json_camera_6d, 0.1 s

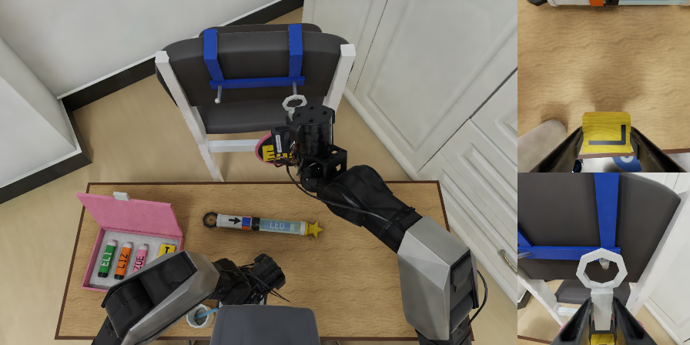R 72 -107 705, -11 -59 80, 99 -14 3, 22. L -36 317 861, 2 40 91, 100 5 -5, 52. Camera 1276, -2 -41 -91
{"right": {"position": [0.072, -0.107, 0.705], "rotation": [-0.097, -0.794, -0.600, 0.990, -0.141, 0.027], "gripper": 0.022}, "left": {"position": [-0.036, 0.317, 0.861], "rotation": [0.067, -0.913, 0.402, 0.998, 0.053, -0.046], "gripper": 0.052}}

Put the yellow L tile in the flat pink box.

{"right": {"position": [0.074, -0.116, 0.712], "rotation": [-0.091, -0.797, -0.597, 0.990, -0.140, 0.035], "gripper": 0.009}, "left": {"position": [-0.047, 0.277, 0.863], "rotation": [0.170, -0.900, 0.401, 0.985, 0.147, -0.090], "gripper": 0.036}}
